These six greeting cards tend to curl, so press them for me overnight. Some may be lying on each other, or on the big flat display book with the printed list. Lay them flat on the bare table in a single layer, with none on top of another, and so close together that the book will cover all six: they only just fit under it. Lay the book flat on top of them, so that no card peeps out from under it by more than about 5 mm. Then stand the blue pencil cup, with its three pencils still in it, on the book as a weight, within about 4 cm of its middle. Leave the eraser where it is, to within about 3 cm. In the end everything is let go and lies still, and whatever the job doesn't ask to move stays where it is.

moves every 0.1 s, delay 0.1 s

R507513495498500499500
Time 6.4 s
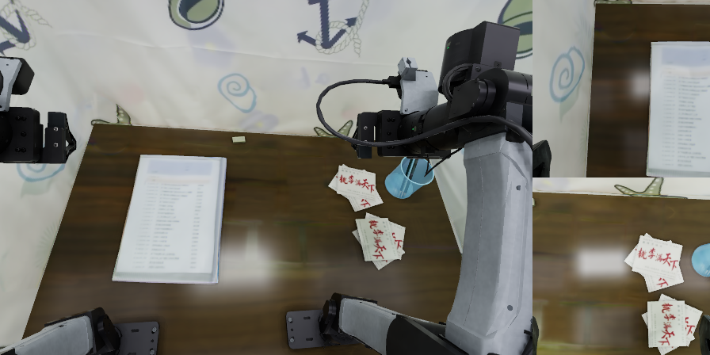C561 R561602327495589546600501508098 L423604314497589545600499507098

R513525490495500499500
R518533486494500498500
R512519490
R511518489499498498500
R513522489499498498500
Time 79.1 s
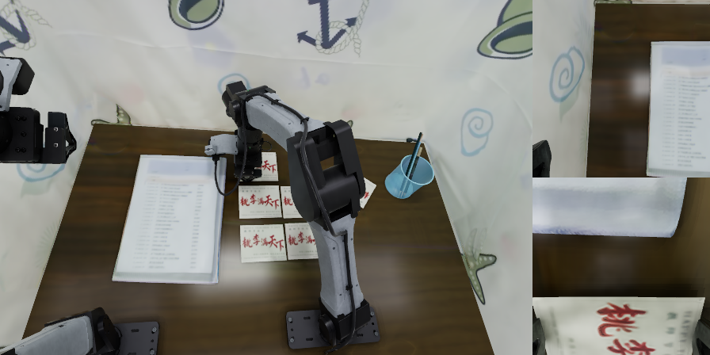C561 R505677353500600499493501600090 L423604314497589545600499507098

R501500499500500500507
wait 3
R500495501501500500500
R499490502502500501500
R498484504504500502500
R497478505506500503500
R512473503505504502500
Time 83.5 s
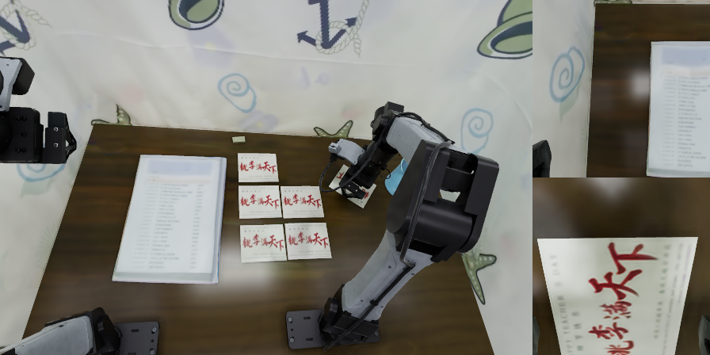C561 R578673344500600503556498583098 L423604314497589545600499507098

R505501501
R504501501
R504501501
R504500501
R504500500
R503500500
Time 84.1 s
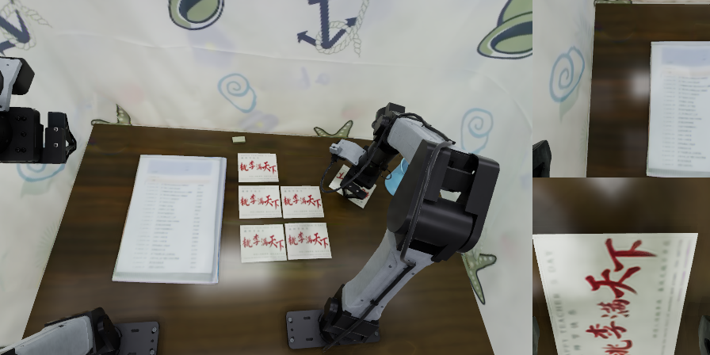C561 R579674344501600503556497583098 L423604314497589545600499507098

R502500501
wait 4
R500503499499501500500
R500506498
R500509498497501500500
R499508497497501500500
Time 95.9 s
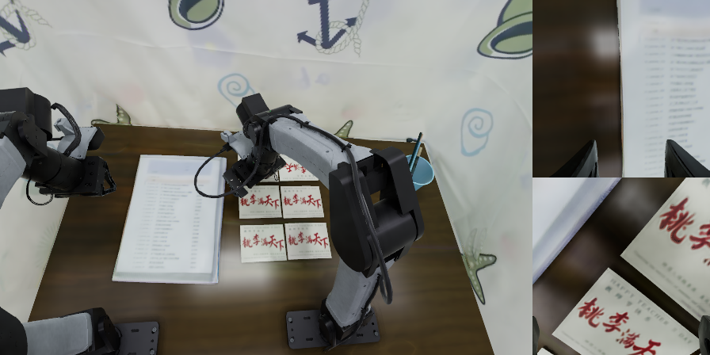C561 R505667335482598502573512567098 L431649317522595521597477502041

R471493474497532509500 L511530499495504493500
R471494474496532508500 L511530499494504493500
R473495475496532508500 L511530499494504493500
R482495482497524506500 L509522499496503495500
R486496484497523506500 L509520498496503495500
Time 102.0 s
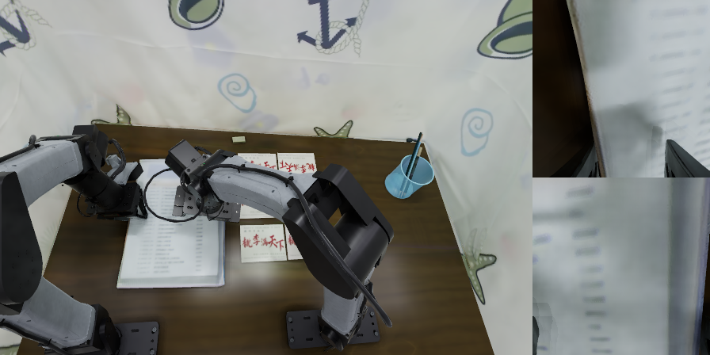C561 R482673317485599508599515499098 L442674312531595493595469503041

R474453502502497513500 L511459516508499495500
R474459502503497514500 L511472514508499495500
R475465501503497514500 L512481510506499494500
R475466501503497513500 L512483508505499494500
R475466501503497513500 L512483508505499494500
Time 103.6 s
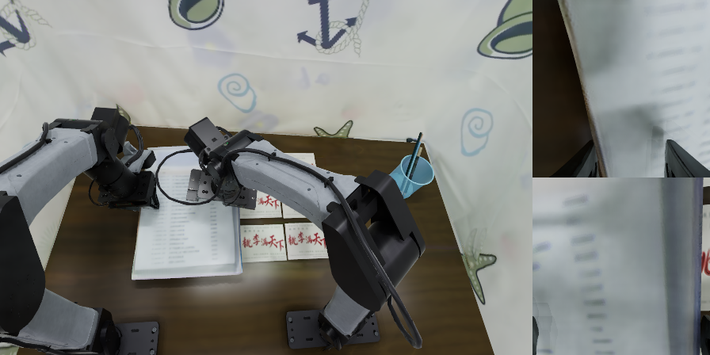C561 R494663323484598512599516497099 L453665315527596495596473502041

R521489499498492510500 L556481518505496490500
R523490499498492510500 L557482518504496489500
R520492498498492509500 L554483518504496489500
R521493498498491509500 L555486517502496490500
R523495497497491509500 L557489516501496490500
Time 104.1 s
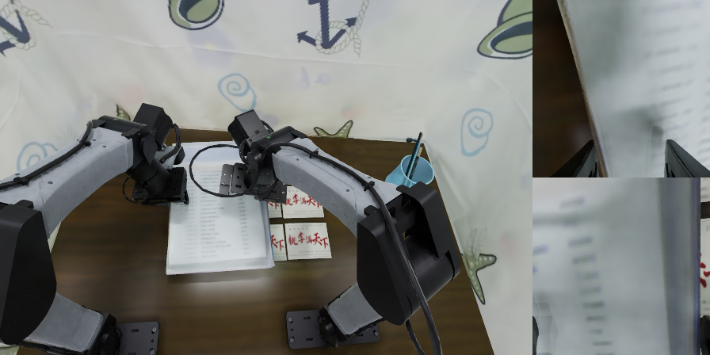C561 R508662326484598512599516498099 L468663318528596498596472503041

R521495496497491509500 L555489516501496491500
R521496496497491510500 L555489516502496491500
R522497496497491510500 L556490517502496491500
R520498495497491510500 L553491517502497492500
R520500495497491510500 L553492517501497492500
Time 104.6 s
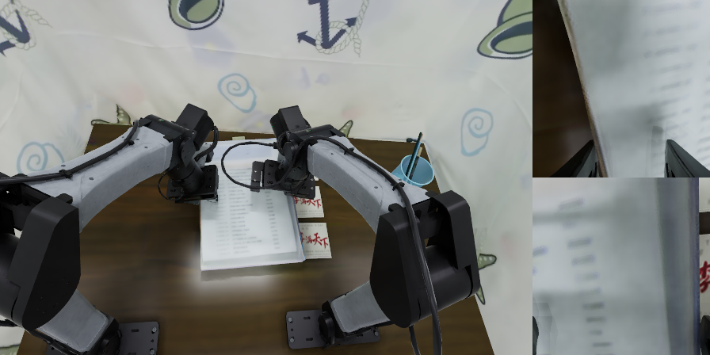C561 R526662330484598511599516500099 L486663320529596499595471505041

R519501495498491510500 L552492517502497493500
R518502495498491510500 L551493517503497493500
R506500492498491510500 L539492514503497493500
R501501492498491510500 L534492514503497494500
R498503491497492510500 L531493514503498494500
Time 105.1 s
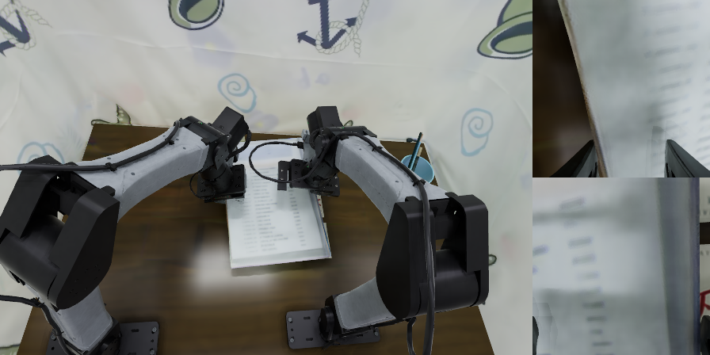C561 R538663332484598511599516502099 L498665322530595498595470508041

R500504491497494510500 L533493514503499494500
R497506490496494510500 L530493514503499494500
R495506490496494510500 L527492513504499494500
R493507490496495510500 L525492513504499494500
R492508490496495510500 L525491513504499495500
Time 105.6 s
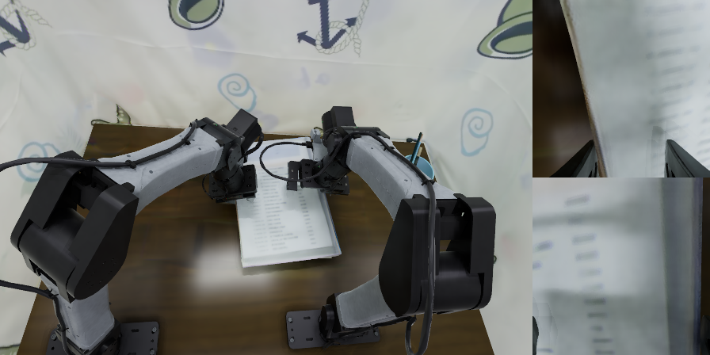C561 R544664333484598512599516505099 L504666323531595498595469510041

R492509490495496510500 L525491513504500495500
R492509490495496510500 L525491513504500495500
R490508489495496510500 L523491513504500494500
R487507489496496510500 L520490512504500494500
R485506489496496510500 L517489512505500494500
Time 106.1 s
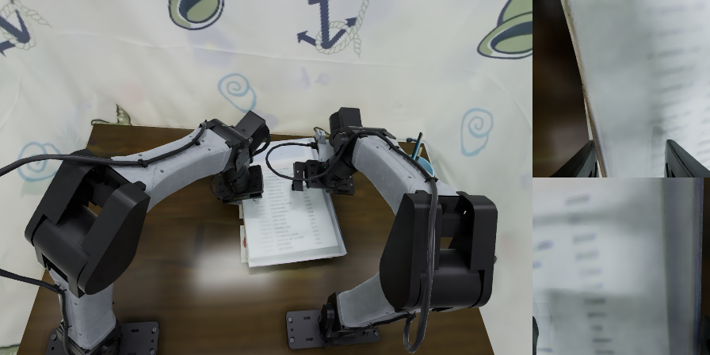C561 R547665334484598512599516506099 L507667323531595498595470511041

R485506488496496510500 L517489512505500494500
R485506488495496510500 L517489511504501495500
R484506488495497510500 L516489511504501495500
R484505488495497510500 L516489511504501495500
R483504489496497510500 L515489508503501495500
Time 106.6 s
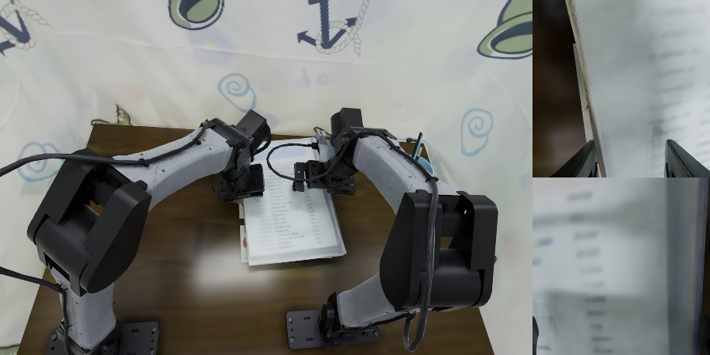C561 R547665333484598511599516506099 L507667325531595499595470511041

R483504489496497510500 L515490507503501494500
R483504489496497510500 L515490506503501494500
R483503490496497510500 L515490506503501494500
R482502491496497510500 L515490505503501494500
R482502491496497510500 L515490505502501494500
R482502491496497510500 L515490505502501494500
R482502491497497510500 L515490505502501494500
R481507489497497510500 L513495506502501494500
R480511487497497510500 L512499506502501494500
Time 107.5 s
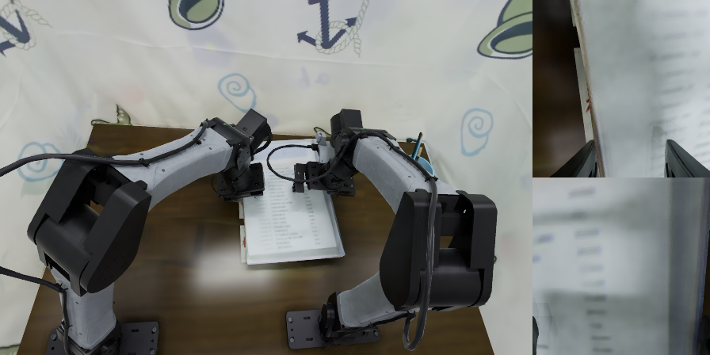C561 R547666333484598511599516506099 L507667325530595500595470511041

R479511486496497510500 L511501506502502494500
R477509486496497511500 L510504504501502494500
R476508488497497511500 L508506502500502495500
R474509487496497512500 L507508500499502495500
R474507487496497512500 L507507498499502495500
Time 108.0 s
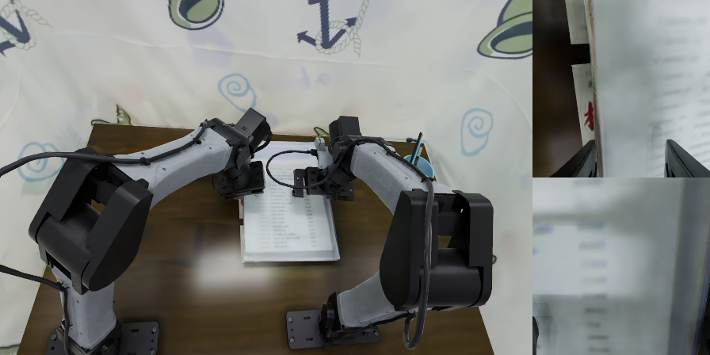C561 R548670331485598511599514506099 L508668327531595503594469510041

R474507488496497512500 L507508498499502495500
R475508489496497512500 L507508498499502495500
R475506489496497512500 L508506498498502495500
R475504489496497512500 L508504497498502495500
R475502490496497512500 L508502497498502495500
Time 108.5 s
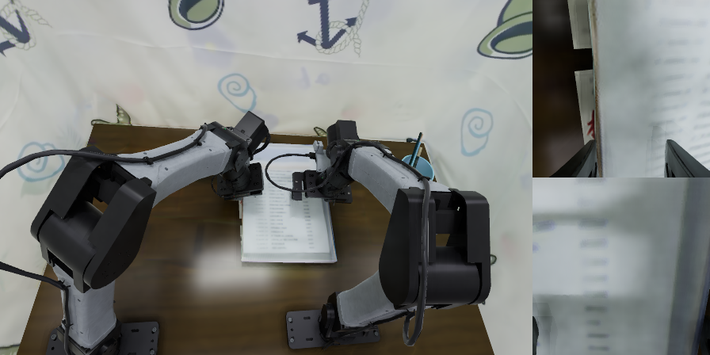C561 R548672331485598511599514506099 L507670328531595503594469510041

R475502491497497512500 L508501497498502495500
R475502491497497512500 L508501497499502495500
R475502490497497512500 L508501497499502495500
R475501490496497512500 L508501497498502495500
R476501490496497512500 L508501497498502495500
R476500491497497512500 L509500498499502495500
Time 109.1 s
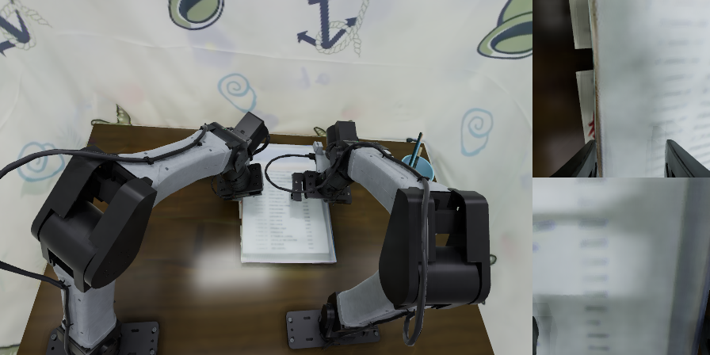C561 R548672331485598511599514506099 L507671328531595503594469510041

R474501491497497512500 L507504496498502495500
R472502491496497512500 L506507495498502496500
R471503491496497512500 L505509494497502496500
R470503491497497512500 L505509493497502496500
R470502492497497512500 L505509493497502496500
R472502491497497512500 L506508494498502495500
R474502491497498512500 L507506494498502495500
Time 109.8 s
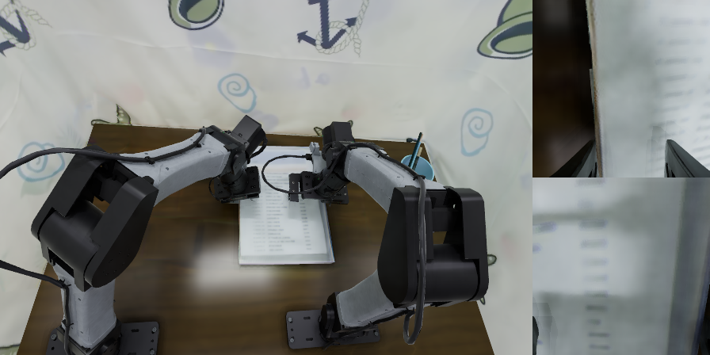C561 R546673331485598510599514507099 L505674326530595502595470511041

R475502491497498511500 L508505494498502495500
R475501491496498511500 L508503495498502495500
R476501492497498511500 L509502496498502495500
R477501492497498512500 L509501497498502495500
R477500492497497512500 L509501497499502495500
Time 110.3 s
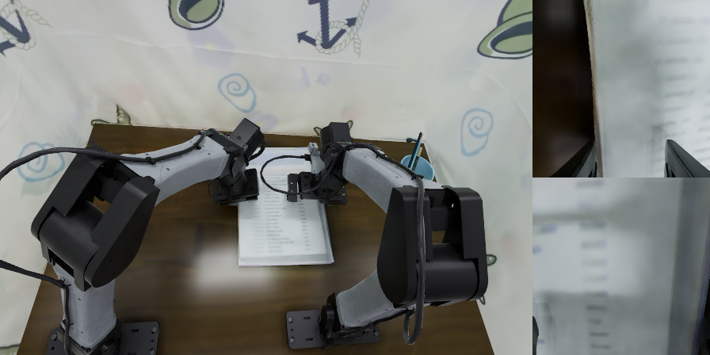C561 R545673331485598510599514507099 L505675326530595502595470511041

R477500491496497511500 L509501497499502495500
R477500491497497511500 L509501497499502495500
R477500492497497511500 L509500497499502495500
R477500491497497511500 L509500497498502495500
R477502491496497511500 L509502497498502495500
R477504490495497511500 L509504496498502495500
R477504490495498511500 L509504496498502495500
R477503491496498511500 L509503496498502495500
R484501494498498508500 L507502497499502496500
R489501496499499506500 L505502498499501497500
R492501497499499505500 L504502498499501498500
R495501497499499503500 L503502499499501499500
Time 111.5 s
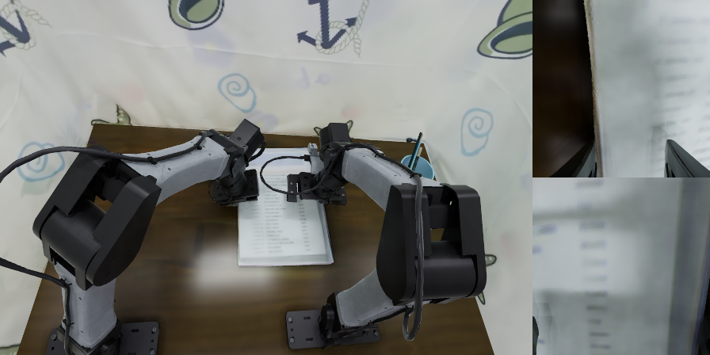C561 R545674331485598510599514507099 L505675326530596502595470511041

R497501498500500502500 L502502499500500499500
R500501499500500501500 L501501500
R502501499501500500500 L500502500500500500500
R504501499 L497502499
R506501498 L495502499
R506501497 L495502499
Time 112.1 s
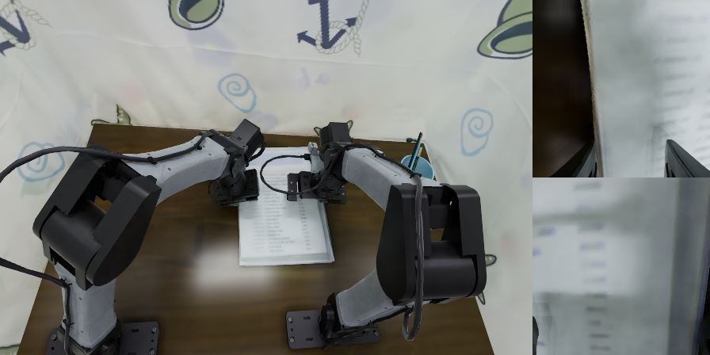C561 R546674331486598511599514507099 L505675326530595501595470511041

R505501497 L494502499
R504501497 L493502499
R503501497 L493503499
R502501497 L493502500
R501500498 L492503500
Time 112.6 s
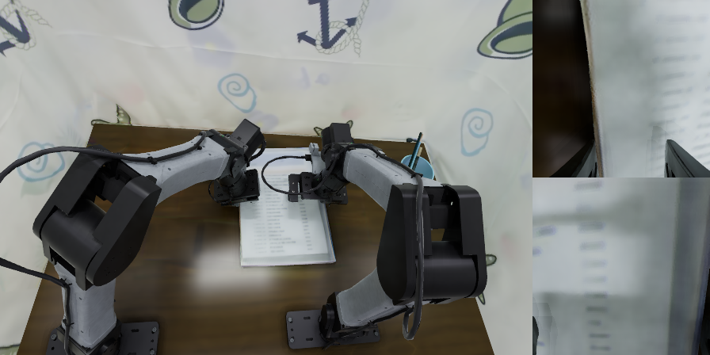C561 R546675331485598510599514507099 L506675326531595501594469511041

L492502500
L493502500
L494500500
R502499500 L495499501
R502499501 L496498502
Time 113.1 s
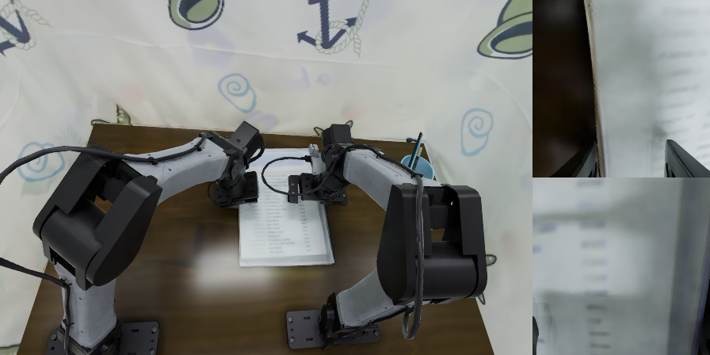C561 R546675330484598510599515507099 L505676325531595500595469510041

R502499501 L496498502
R502499501 L497498502
R502499501 L498498502
R502500501 L498498502
L498499502
hold
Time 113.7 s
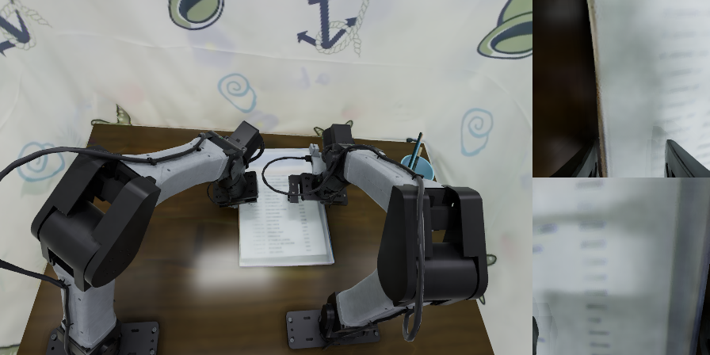C561 R546674331484598511599515507099 L505676325530595501595470510041

hold
hold
hold
R504499500 L496499500500500500540
R508499501 L492499499500500500540
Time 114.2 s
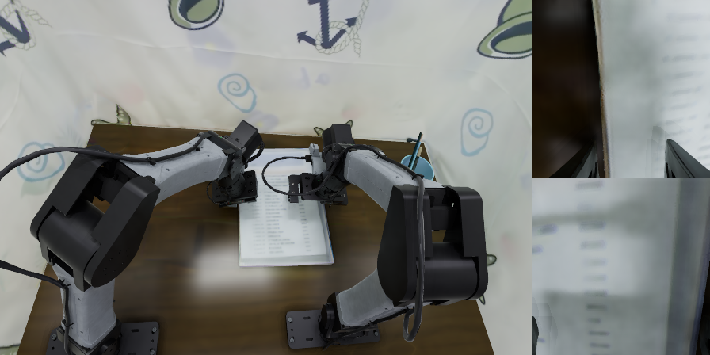C561 R546674331484598511599515507099 L505676325530595501595470510051

R513494501 L486495498500500500537
R515490502 L482495496499500501518
R521474502506503498500 L477482494501502503509
R526457505513508496500 L472472492503504505500
R533449506517512494500 L468467492505505507500
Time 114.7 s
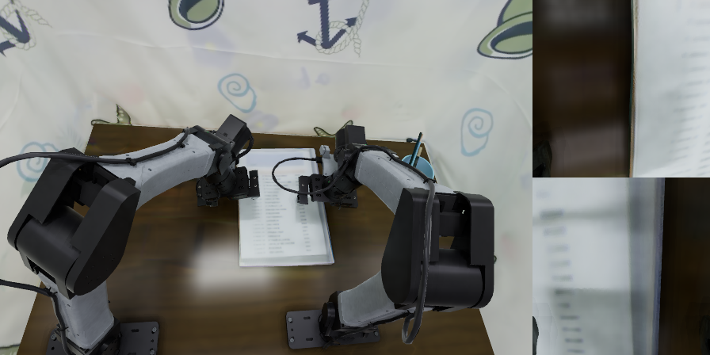C561 R553671329485598513599514503099 L498671325529596502595471511097

R539454502516514493500 L464468492507505508500
R541467498513514493500 L463477491506505508500
R540476496510513494500 L463484489505505508500
R533483495507510495500 L469490491504505507500
R533486498508509495500 L469492489503505507500
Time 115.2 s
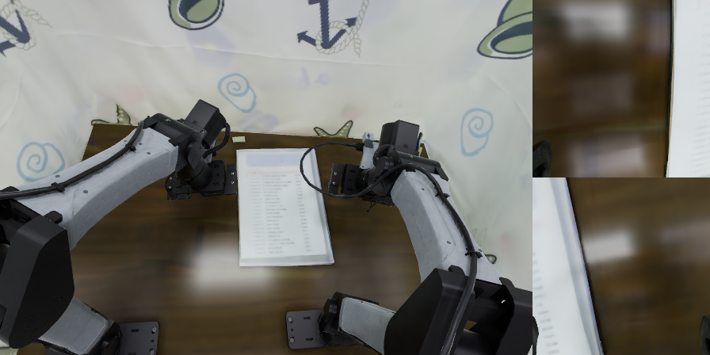C561 R570652330500593538599506485099 L482657322522597511597478504097

R535486500509509495500 L468492488503505507500
R533487499508508495500 L470493489503505507500
R534489500509508495500 L469493489503505507500
R536490501509509495500 L467494488503505507500
R534493500508508496500 L469495488502505507500
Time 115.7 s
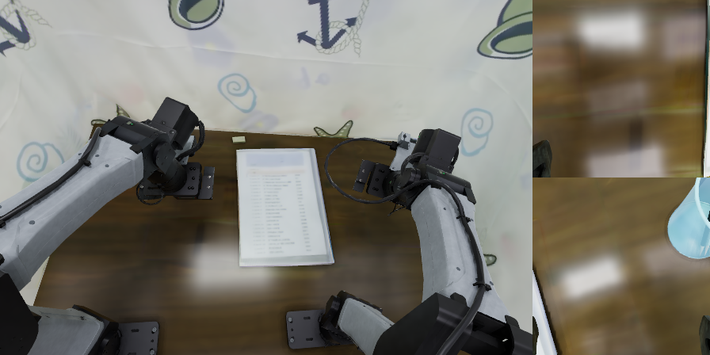C561 R586645330514585551596502471099 L469651318516597516599484499097

R534496502508508497500 L469495488502505507500
R533499504508507497500 L470496487502506507500
R530501504507507497500 L471498487502505507500
R517505503504504500500 L481500491501505505500
R511511505502503501500 L484502493499504505500
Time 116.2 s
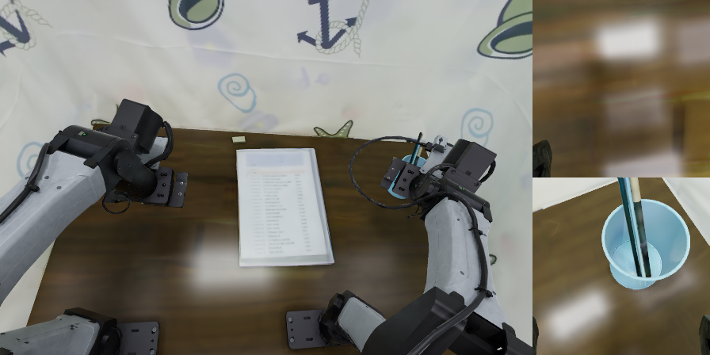C561 R601642331528576559591498459099 L458647315510597522599490495097

R509515508502502501500 L485503492498504504500
R509517508502503502500 L484503492499503504500
R508517506501503502500 L487502493500503503500
R506515505501503503500 L490503494499502503500
R506513504501503503500 L491504495498502502500
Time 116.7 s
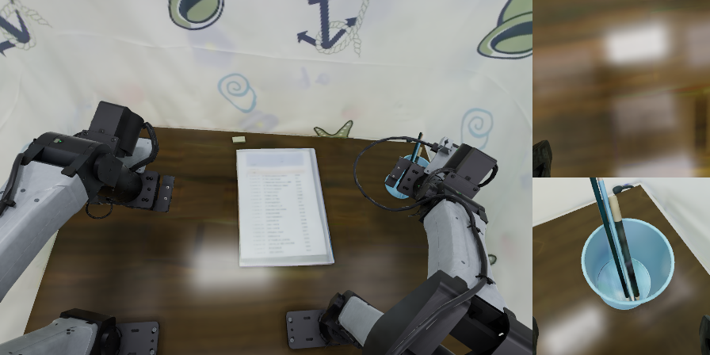C561 R606644334533571563590498456099 L452646313507597525600495492097

R505513503500504503500 L492505495498502502500
R505513504500504503500 L492504494498502502500
R506514504500504503500 L493504494498502502500
R504513503500503503500 L495504495498501502500
R502512500499502503500 L497505496497501501500
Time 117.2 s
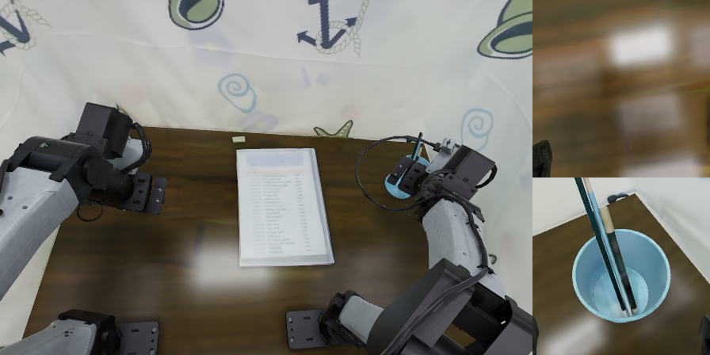C561 R608645336535568564589499454099 L449645312506596526599496491097

R500511499498502503500 L498506497497501501500
R500510500498502503500 L499506498
R500509500498501503500 L500506498
R500509500498501503500 L500506498
R500507500 L500505498
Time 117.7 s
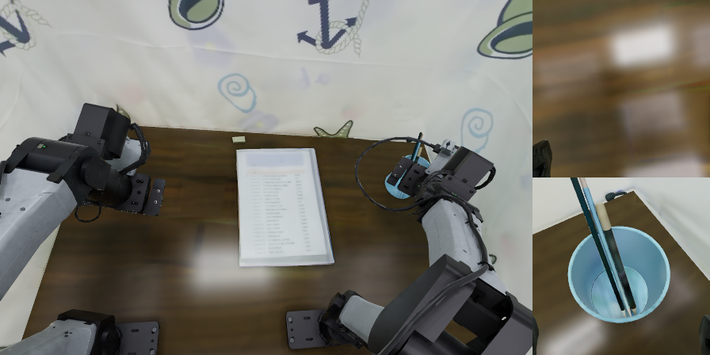C561 R609646336535569564588499453099 L448645312505597526599497490097

R500504500 L500505498
L500504499
L500504500
L500502500
hold
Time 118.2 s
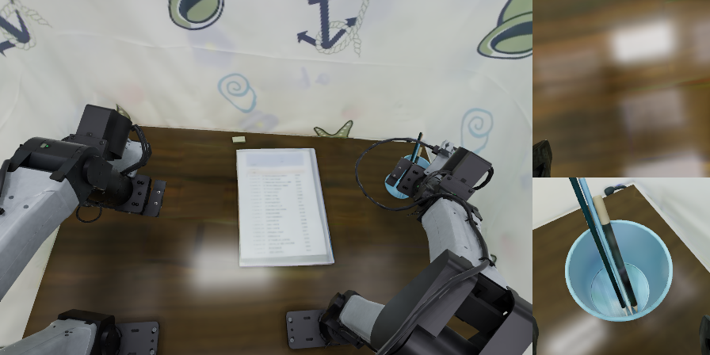C561 R609648336534570563588500452099 L448646311505597524599497490097

hold
hold
R505510510
R509518518
R508517517
R507512516
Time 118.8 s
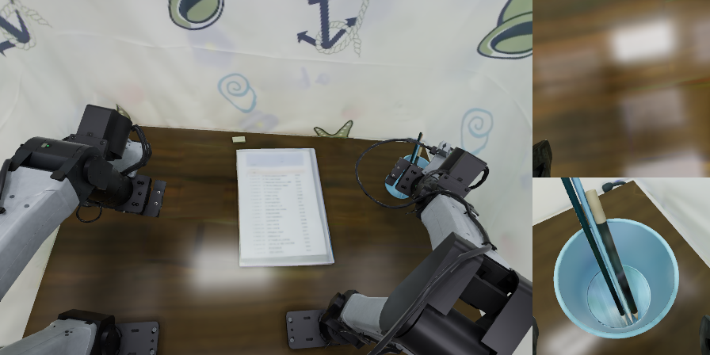C561 R611653338533571562588501452099 L448647311505597524599497490097

R508504518503501498500
R509504518503501498500
R508501516503501498500
R507498516503500498500
R507495516503499498500
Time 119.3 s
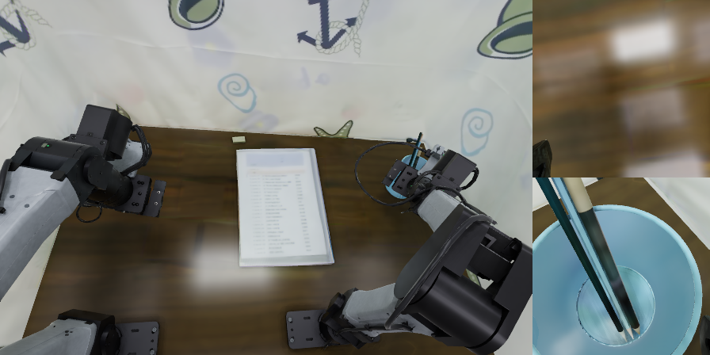C561 R613661342533572561587502451099 L448647311505597523599497490097

R506494516503499497500
R506494516503499497500
R506494516503499497500
R505494516503499498500
R504492513503499497500
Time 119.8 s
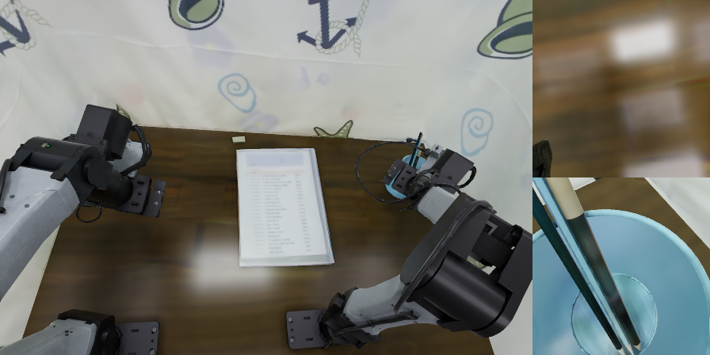C561 R615663344533572561587502451099 L448647311505597523599497490097

R503490512503499497500
R502489511503499497500
R502489510503499498500
R502489510503499498500
R502489511503499497500
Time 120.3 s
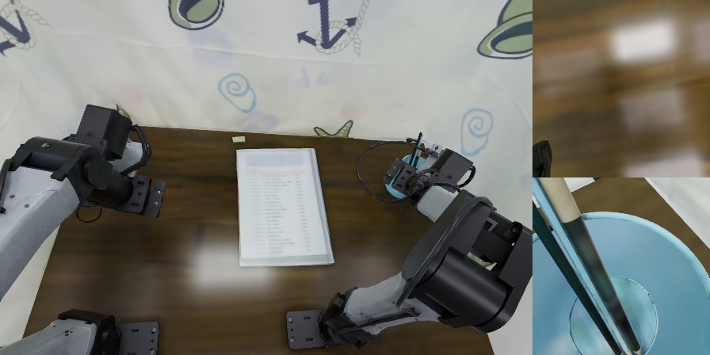C561 R615663345533572561587502451099 L448647311505597523599497490097

R501491509502499498500
R500495505
R500498502
hold
hold
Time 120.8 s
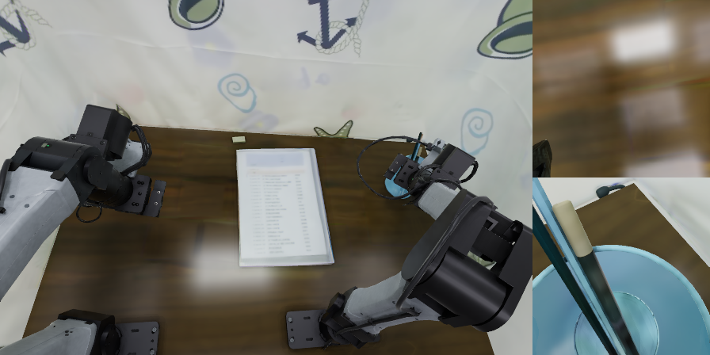C561 R616660347534570563587501451099 L448647311505597523599497490097

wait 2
R500501499500500500482
R500501499500500500482
R499501499500500500491
R499502499500500500494
R499502499500500500494
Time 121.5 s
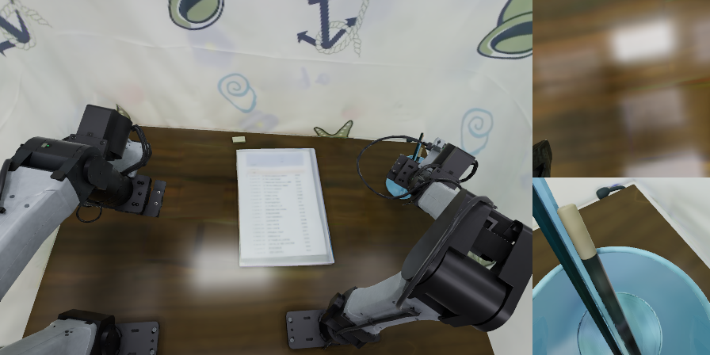C561 R616660347534570563587501451087 L448647311505597523599497490097

R500501499500500500494
R500497499501500500504
R500492500502500499500
R500486500503500498500
R500479501505500497500
R486477498505497497500
R471476494504493498500
R465482491503491499500
R461488489502490499500
